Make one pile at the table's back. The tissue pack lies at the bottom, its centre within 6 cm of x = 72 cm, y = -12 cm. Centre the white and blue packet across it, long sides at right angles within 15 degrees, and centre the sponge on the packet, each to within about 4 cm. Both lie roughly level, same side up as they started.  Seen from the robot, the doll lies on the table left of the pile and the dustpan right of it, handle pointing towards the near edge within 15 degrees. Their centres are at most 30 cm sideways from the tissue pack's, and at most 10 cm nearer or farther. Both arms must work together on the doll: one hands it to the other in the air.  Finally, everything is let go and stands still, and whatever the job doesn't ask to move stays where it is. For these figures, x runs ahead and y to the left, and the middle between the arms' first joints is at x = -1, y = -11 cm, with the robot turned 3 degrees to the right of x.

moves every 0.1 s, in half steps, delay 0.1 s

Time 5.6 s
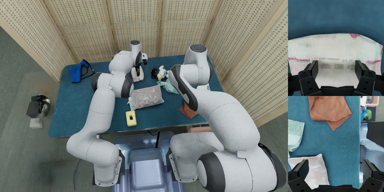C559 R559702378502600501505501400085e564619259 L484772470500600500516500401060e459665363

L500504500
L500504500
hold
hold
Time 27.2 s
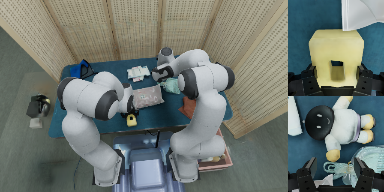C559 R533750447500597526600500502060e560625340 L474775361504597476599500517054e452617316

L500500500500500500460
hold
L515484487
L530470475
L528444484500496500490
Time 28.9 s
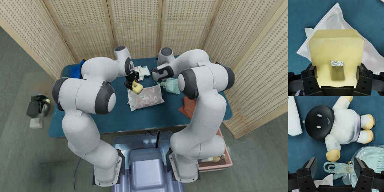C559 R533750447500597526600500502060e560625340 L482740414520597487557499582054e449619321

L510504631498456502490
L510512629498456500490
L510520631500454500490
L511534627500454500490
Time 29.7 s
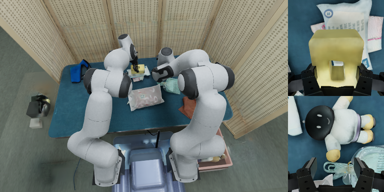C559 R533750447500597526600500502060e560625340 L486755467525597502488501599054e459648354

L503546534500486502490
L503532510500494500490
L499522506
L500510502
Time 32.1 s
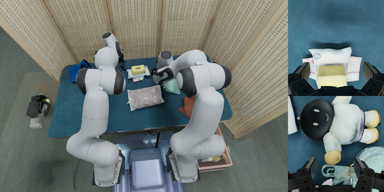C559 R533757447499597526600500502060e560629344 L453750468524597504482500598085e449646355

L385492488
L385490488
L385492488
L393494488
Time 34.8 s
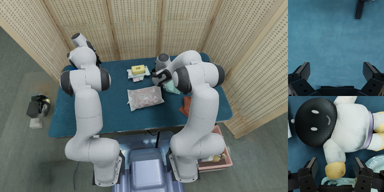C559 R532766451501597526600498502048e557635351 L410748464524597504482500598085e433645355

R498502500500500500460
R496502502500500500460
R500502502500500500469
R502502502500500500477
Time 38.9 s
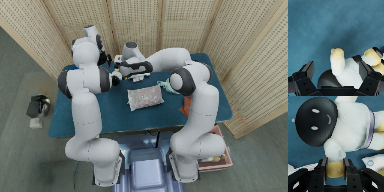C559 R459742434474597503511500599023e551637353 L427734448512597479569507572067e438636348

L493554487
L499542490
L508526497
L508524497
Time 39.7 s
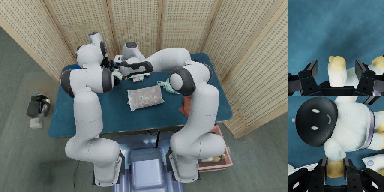C559 R459742434474597503511500599023e551637353 L428746446511597479569508572057e439638350

L502502500500500500460
L500502500500500500460
L500500502500500500462
L500500502500500500471
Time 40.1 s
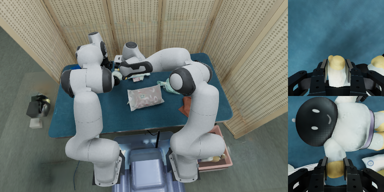C559 R459742433474597503511500599023e551637353 L428746445511597479569508572020e439638350

L498500502500500500479
L498502500500500500479
L498500500500500500479
R500500500500502500538
R502498500500502500538
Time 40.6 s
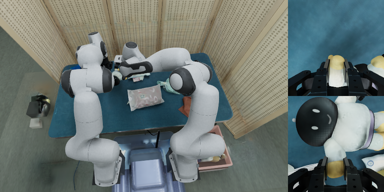C559 R459742433474597503511500599023e551637353 L428746446511597479569508572020e439638350

R502498500500500500538
R502496500500500500529
R508470497498502500521
R516442495498502500513
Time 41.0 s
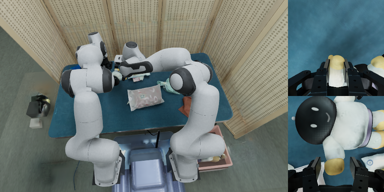C559 R460740434474597503512500599055e552636351 L428746446511597479569508572020e439639350

R528446497494520499505 L487518511503492494490
R534476497488538499500 L472536522505482490490
R538510499486550497500 L448564537505476488490
R542512502486556497500 L442574545505476488490
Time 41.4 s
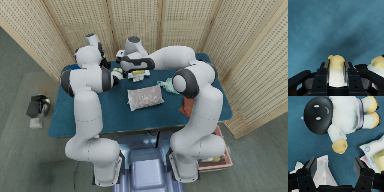C559 R467733434476597502536507593060e553631347 L421753449518597483560503580020e436643353

R544508502486558495500 L449570548503476492490
R546510502488558497500 L454562544502476498490
R550512503488558497500 L475548528500486500490
R552512503488558497500 L493542513500494500490
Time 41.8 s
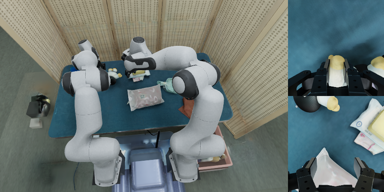C559 R477735435479598502572514568060e554629344 L412767457523597487548500588020e431654361

R554510501488558495500 L502532502
R552512503488558495500 L500524502
R556512501490558495500 L502512502
R556512503490558495500 L502504502
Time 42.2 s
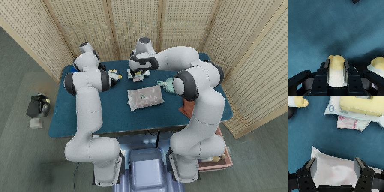C559 R487737435483599502593515534060e554627342 L412771457523597487547501588020e430658362

R556512503490558495500
R556514503490558497500
R558514503492558497500
R558512503494558495500
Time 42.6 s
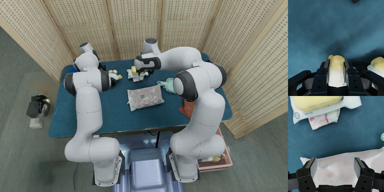C559 R502741436487599501598513484060e555626340 L412772457523596487547501588020e430658363

R554512503494558495500
R554514503492558495500
R558514505494558495500
R556514503494558495500
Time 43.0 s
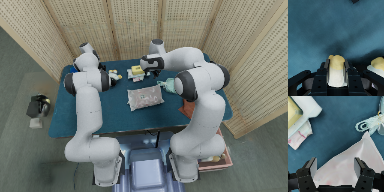C559 R514743437491600501582508443060e556625339 L412772457523596487547500588020e430658363

R552512501494558495500
R552512503494558495500
R552512505497558494500
R550514503497558494500
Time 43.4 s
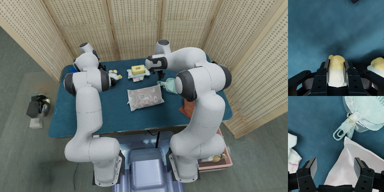C559 R526746438494600500550503413060e557625338 L412772457523596487547500588020e430658363

R546514502499558494500
R546514504499560494500
R540512504499556494500
R534512505499550494500
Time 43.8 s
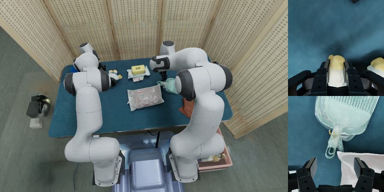C559 R535748438497600500513500401060e557625339 L412772457523596487547500588020e430658363

R524510504500538496500
R518508504500526496500
R506504503500514498500
hold
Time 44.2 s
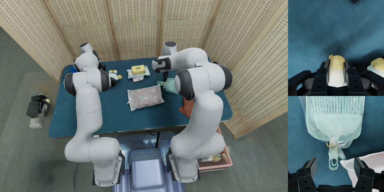C559 R540750439500600500487500401060e557625339 L412772457523596487547500588020e430658363

hold
hold
hold
hold
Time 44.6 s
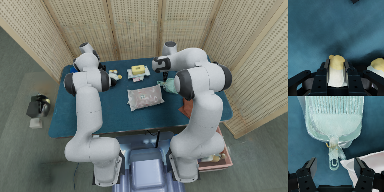C559 R539750439500600500487500401060e557625339 L412772457523596487547500588020e430658363

hold
hold
hold
R500530500 L500500500500500500540
R500558500 L500498500500500500540
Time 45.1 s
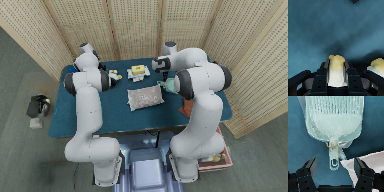C559 R539751439500600500487500401060e556626340 L412772457523596487547500588020e430658363

R500570502 L498496500500500500539
R500556502 L498496500500500500531
R500520502 L494470503500500500522
L488444505500500500513
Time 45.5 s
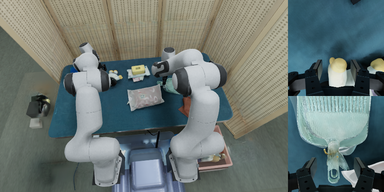C559 R539763439500600500487500401060e556630346 L412771458523596488547500588055e430657362

L488416505500500500505
L490410499
L498430498
L500446498
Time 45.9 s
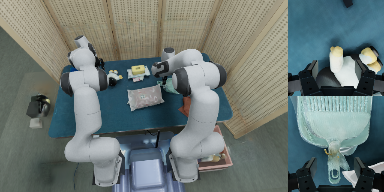C559 R539763439500600500487500401060e556630346 L410755459524596488547499588060e429652359

L500476498
L500492498
hold
hold
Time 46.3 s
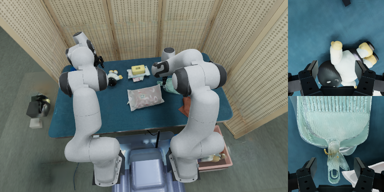C559 R539762439500600500487500401060e556630346 L410750459524596488547500588060e429650358

hold
hold
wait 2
R498518502
R494536503500498500500
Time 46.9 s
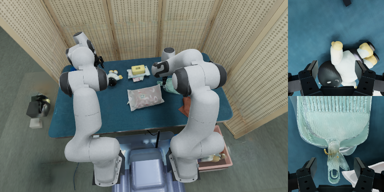C559 R539763439500600500487500401060e556631347 L410750459523596488547500588060e430650358

R491542505
R493534505
R498520504
R500520504
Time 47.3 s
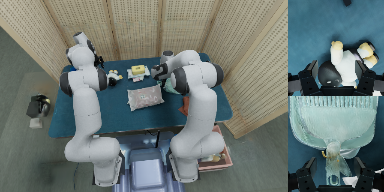C559 R538770439500600500487500401060e555634350 L410750459523596488547500588060e430650358

R498514504
R500506504
R500500502500500500460
R500502500500500500460
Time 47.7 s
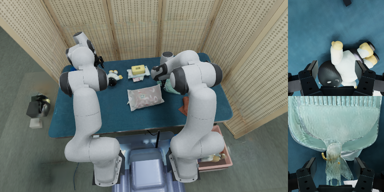C559 R538772439500600500487500401057e555635351 L410750459523596488547500588060e430650358

R500502500500500500460
R500502502500500500460
R500500502500500500460
R500500502500500500469
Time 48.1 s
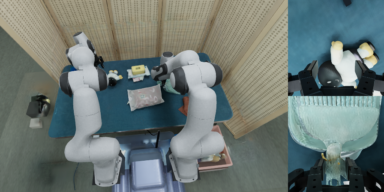C559 R538772439500600500487500401027e555635351 L410750459523596488547500588060e430650358

R500502502500500500477
R500502500500500500480
R500502500500500500480
R521494516500500500480
R543488530
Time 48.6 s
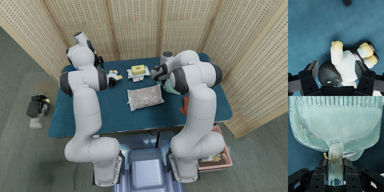C559 R539772440500600500487500401020e555634351 L410750459523596488547500588060e430650358

R543464532500494500490
R524446520498490500490
R497456510498472502490
R493478509498456502490
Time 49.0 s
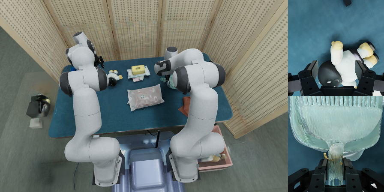C559 R545763445501600500498500400020e558634351 L410750459523596488547500588060e430650358

R498500518500448502490
R498500522500444500490
R492494525500442500490
R494496524500442502490
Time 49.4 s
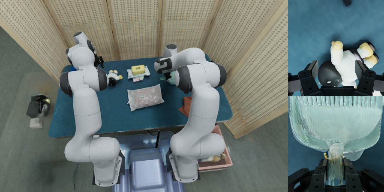C559 R544763449501600500539500408020e560636352 L410750459523596488547500588060e430650358

R494498526500442502490
R496498526500442502490
R494498526500442500490
R494500526500442500490
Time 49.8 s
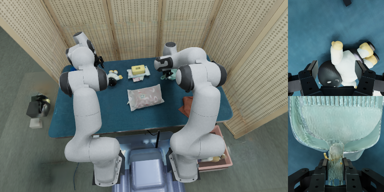C559 R543763454500600501574500433020e562639355 L410750459523596488547500588060e430650358

R496502526498442500490
R493500528498442502490
R494500526500442502490
R494500524500442502490
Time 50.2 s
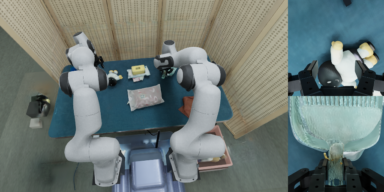C559 R542764460500600500596500471020e565643359 L410750459523596488547500588060e430650358

R496504518500446500490
R496502520500448500490
R497514514500462502490
R497526508498478502490
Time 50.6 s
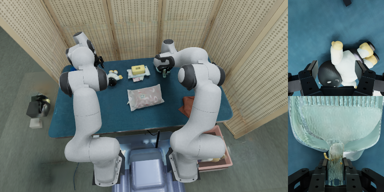C559 R541765463500600500600500504020e566646361 L410750459523596488547500588060e430650358

R500532504500490500490
R498528504
R498510502
hold
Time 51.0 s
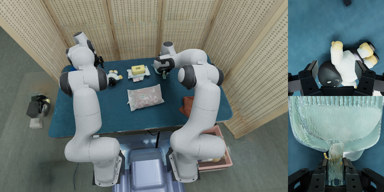C559 R541772463500600500599500511020e567650363 L410750459523596488547500588060e430650358

hold
hold
hold
hold
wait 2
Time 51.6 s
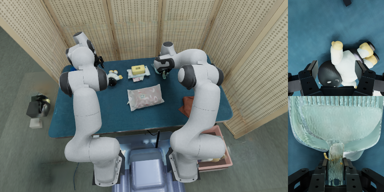C559 R541771463500600500599500511020e567650363 L410750459523596488547500588060e430650358

hold
R500498500500500500540
R500498500500500500540
R500498500500500500540
R500498498498500502532
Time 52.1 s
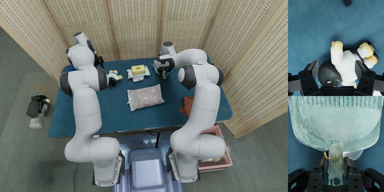C559 R541771463500600500599500511037e567649363 L410750459523596488547500588060e430650358

R500470500498500502523
R500444500500500500515
R498418500500500500507
R496418496
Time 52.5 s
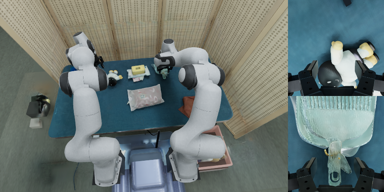C559 R541763464500600500599500511060e567647361 L410750459523596488547500588060e430650358

R500434498
R502448498
R498478498
R498496498
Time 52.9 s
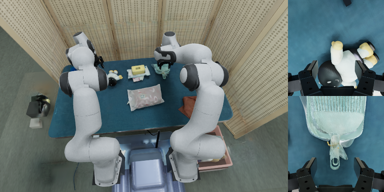C559 R541750463500600500599500511060e567641357 L410750459523596488547500588060e430650358

R500504500
hold
hold
hold
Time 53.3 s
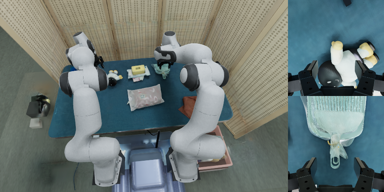C559 R541750463500600500599500511060e567640357 L410750459523596488547500588060e430650358

hold
hold
hold
hold
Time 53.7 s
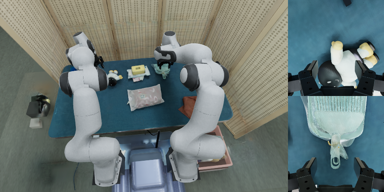C559 R541750463500600500599500511060e567641357 L410750459523596488547500588060e430650358

hold
hold
hold
hold
